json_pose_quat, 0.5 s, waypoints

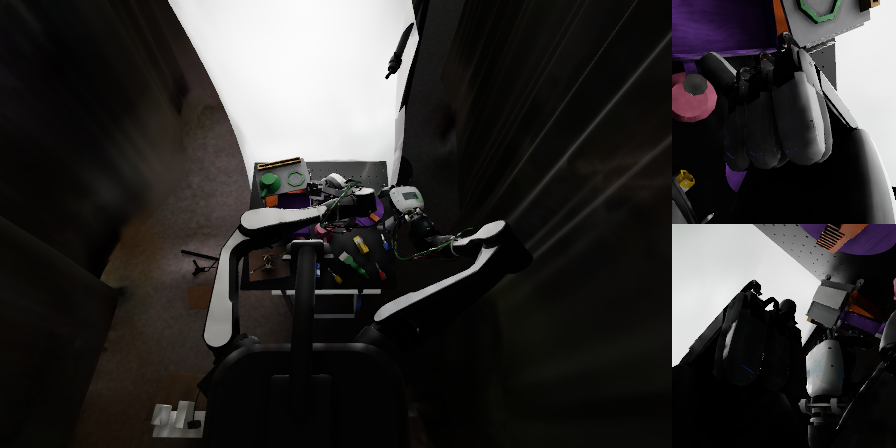R 425 -227 106, 23 80 -55, -96 10 -26, 83, tips 33 124 72, 35 16 80, 23 74 6, 39 72 -7, 54 70 -19. L 421 -7 134, -37 46 -81, 90 -2 -43, 31, tips 36 -103 74, 36 -45 77, 19 -74 13, 34 -73 -1, 48 -73 -14. Camera -162 -47 1163, 46 -2 -89, -7 -100 -1
{"right": {"position": [0.425, -0.227, 0.106], "rotation": [0.418, -0.634, 0.611, 0.223], "gripper": 0.083, "thumb": [0.033, 0.124, 0.072], "index": [0.035, 0.016, 0.080], "middle": [0.023, 0.074, 0.006], "ring": [0.039, 0.072, -0.007], "little": [0.054, 0.070, -0.019]}, "left": {"position": [0.421, -0.007, 0.134], "rotation": [0.311, -0.714, -0.627, -0.012], "gripper": 0.031, "thumb": [0.036, -0.103, 0.074], "index": [0.036, -0.045, 0.077], "middle": [0.019, -0.074, 0.013], "ring": [0.034, -0.073, -0.001], "little": [0.048, -0.073, -0.014]}}

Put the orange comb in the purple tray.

{"right": {"position": [0.453, -0.205, 0.073], "rotation": [0.235, -0.446, 0.862, 0.055], "gripper": 0.047, "thumb": [0.035, 0.109, 0.072], "index": [0.037, 0.032, 0.078]}, "left": {"position": [0.375, 0.120, 0.151], "rotation": [0.279, -0.789, -0.547, 0.025], "gripper": 0.038, "index": [0.036, -0.046, 0.077]}}
